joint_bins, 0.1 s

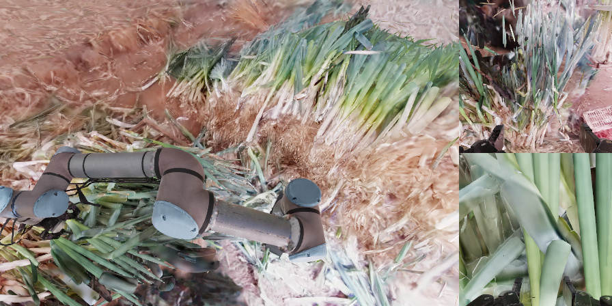R joints 117 -28 35 -90 -98 28, 698 17 469, -3 -17 -98, -1 98 -17, 49. L joints 71 -127 111 -104 -81 -15, 376 503 854, 52 -2 -85, 3 100 0, 88. Camera 24 8 1361, 30 -52 -80, -87 -50 0

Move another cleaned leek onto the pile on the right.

128 128 128 128 128 128 143 128 128 128 128 128 128 255
